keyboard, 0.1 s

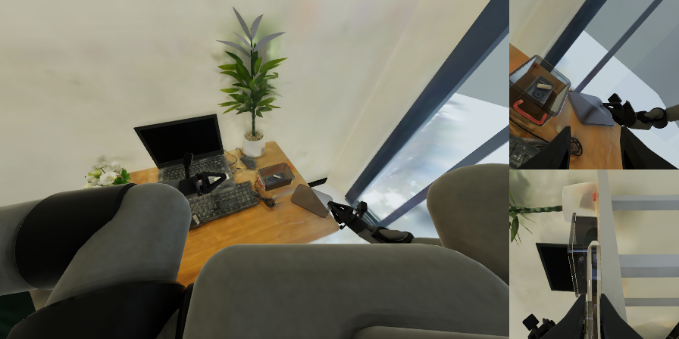R 322 562 339, -61 -1 79, -1 100 0, 9. L -112 397 350, 92 1 39, 30 -64 -70, 33. Base. Camera 569, 0 72 70, 100 0 0

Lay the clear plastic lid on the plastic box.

R> a3 r14 w2 x9 L> z2
